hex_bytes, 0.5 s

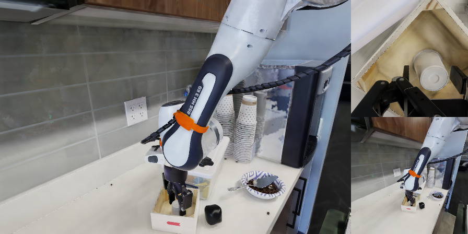R -12 483 525, 0 100 -1, 52 -1 -85, 58. Camera 526, -1 32 95, 100 4 0

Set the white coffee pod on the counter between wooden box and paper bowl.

80881080A800800800D93
